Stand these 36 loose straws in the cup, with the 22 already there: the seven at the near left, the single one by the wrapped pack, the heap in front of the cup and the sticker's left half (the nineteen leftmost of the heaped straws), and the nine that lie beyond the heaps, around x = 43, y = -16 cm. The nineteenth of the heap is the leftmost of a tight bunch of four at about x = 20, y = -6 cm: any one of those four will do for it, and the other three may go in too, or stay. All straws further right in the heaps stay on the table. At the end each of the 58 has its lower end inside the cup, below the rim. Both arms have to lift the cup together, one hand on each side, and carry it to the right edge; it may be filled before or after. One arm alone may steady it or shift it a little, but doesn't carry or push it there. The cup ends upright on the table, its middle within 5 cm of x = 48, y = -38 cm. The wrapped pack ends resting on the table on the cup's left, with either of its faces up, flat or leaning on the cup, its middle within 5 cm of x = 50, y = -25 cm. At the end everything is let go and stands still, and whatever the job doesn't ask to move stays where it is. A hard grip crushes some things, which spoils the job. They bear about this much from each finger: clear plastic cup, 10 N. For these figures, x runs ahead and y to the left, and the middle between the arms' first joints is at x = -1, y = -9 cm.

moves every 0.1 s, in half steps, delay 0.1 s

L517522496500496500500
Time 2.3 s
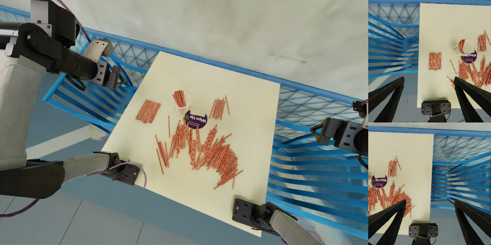C569 R602600276514588545596499472090 L433603328515589542595499469090

L534544493500492500500
L548564488500486498460
L547560490507482497460
L544552497511476498471
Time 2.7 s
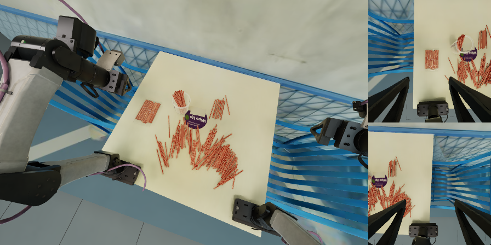C569 R602600276514588545596499472090 L439612325515591538595497469061

L542550503513474497491
L544550506511474496500
L542552505511472496500
L544552506511472496500
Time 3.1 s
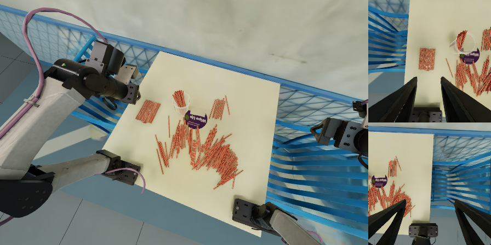C569 R602600276514588545596499472090 L448623322512591540597498475043

L544554506513472497500
L542554505511472496500
L544558506511472496500
L544562506509472496500
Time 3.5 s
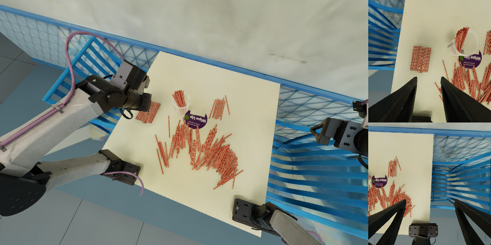C569 R602600276514588545596499472090 L456634320509590542598498483043

L544562506509474498500
L544562506509474498500
L546562506509474496500
L546562504509474496500
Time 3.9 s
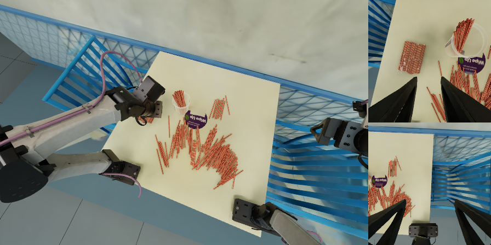C569 R602600276514588545596499472090 L464645319506590544600498491043

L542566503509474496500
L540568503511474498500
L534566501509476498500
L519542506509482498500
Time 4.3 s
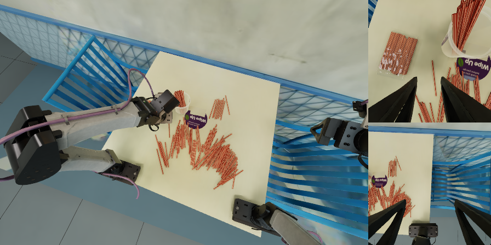C569 R602600276514588545596499472090 L472657317502590544600498499043

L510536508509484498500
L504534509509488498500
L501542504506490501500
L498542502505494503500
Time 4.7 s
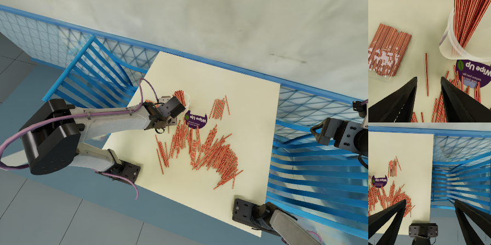C569 R602600276514588545596499472090 L476664317502589546600495505043

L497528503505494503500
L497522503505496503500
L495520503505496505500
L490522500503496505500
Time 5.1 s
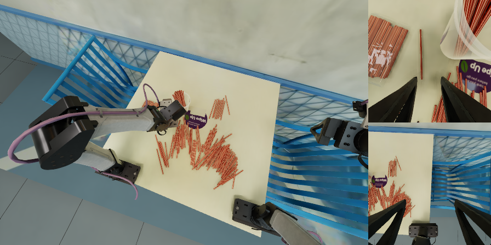C569 R602600276514588545596499472090 L477669318502588547600494506043

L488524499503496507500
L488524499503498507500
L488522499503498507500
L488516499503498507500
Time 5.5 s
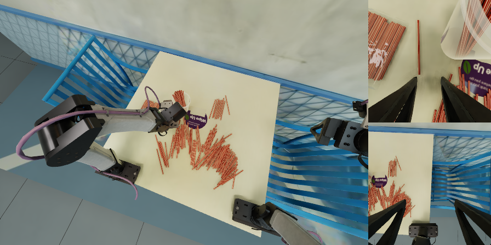C569 R602600276514588545596499472090 L477672318502588547600494506043

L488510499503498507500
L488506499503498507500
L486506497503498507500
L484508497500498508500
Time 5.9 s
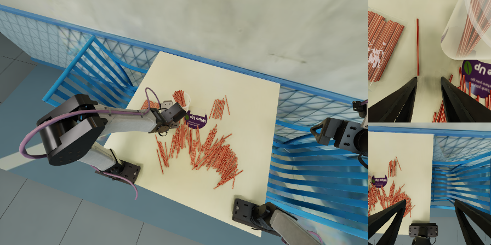C569 R602600276514588545596499472090 L477672318503588548600494506043

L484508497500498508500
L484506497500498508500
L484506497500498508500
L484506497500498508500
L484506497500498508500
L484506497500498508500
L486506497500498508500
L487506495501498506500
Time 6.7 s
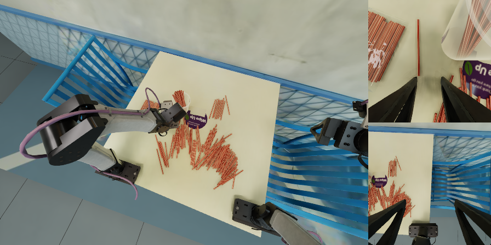C569 R602600276514588545596499472090 L477673318502587548600494507043

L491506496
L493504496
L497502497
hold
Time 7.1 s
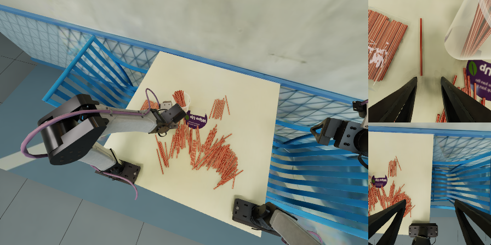C569 R602600276514588545596499472090 L476673318500587549600496507043

hold
L493502513505500503500
L488502526512498503500
L486500534514498503500
L488498536514500501500
L493494531512500501500
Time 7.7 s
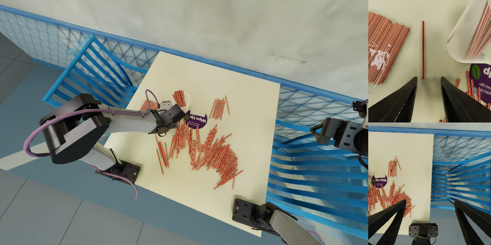C569 R602600276514588545596499472090 L474674320498585552600497509043

L496494528512502501494
L497496524512502503494
L494498525512502503500
L492498527510502502500
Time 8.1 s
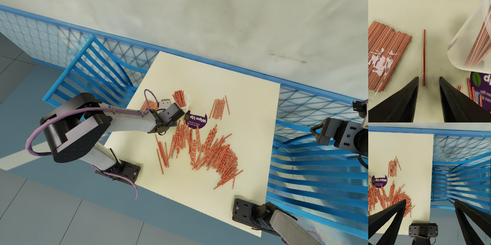C569 R602600276514588545596499472090 L474674323498583556600497509037

L492496527510502502500
L495496521508502502500
L499496516506502501500
L500496510
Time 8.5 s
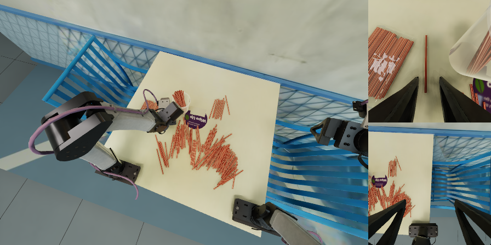C569 R602600276514588545596499472090 L473674325498581558600497509037

L498498510
L498498508
L498498508
L498498508
L498498508
L498498508
L498498508
L498498508
L499498506
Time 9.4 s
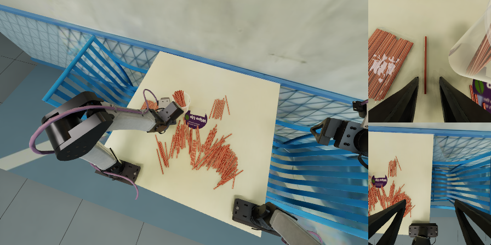C569 R602600276514588545596499472090 L473674326498581559600497508037

L499498504
hold
hold
hold
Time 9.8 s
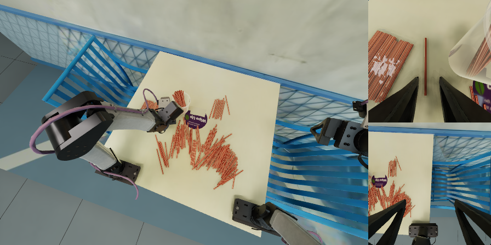C569 R602600276514588545596499472090 L473673327498580559600497508037

L498502502
L496506501500498502500
L494512499
L495516497497500505500
L495514495
L495512495497500503500
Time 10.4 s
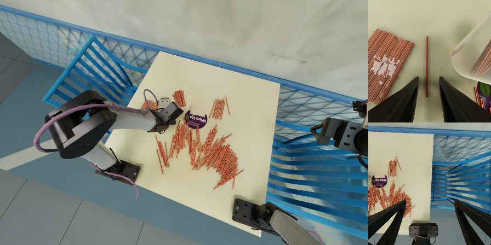C569 R602600276514588545596499472090 L472675326496581559600499508037

L495512495497500503500
L495514495
L495516495495500505500
L493520492495500505500
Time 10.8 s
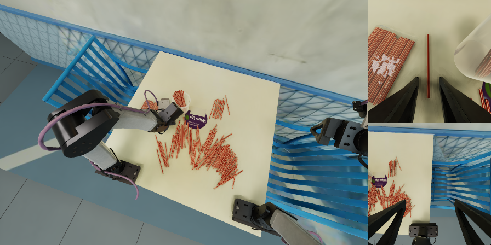C569 R602600276514588545596499472090 L471676326495581559600501508037

L500500500500500500500
L500500500
hold
hold
